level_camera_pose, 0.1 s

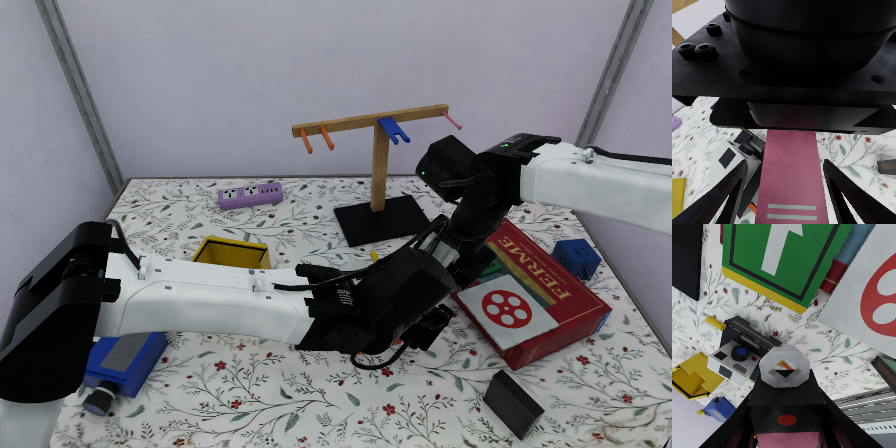R 151 510 460, -21 97 15, 71 25 -65, 50. L 112 503 421, 42 55 72, 75 23 -62, 77. Camera 647, -1 65 76, 100 1 0
R538628365479597515571525435050 L528626355542555572575523438077

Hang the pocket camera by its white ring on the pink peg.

R539627366481597517571525435035 L526625352542556571574525437078
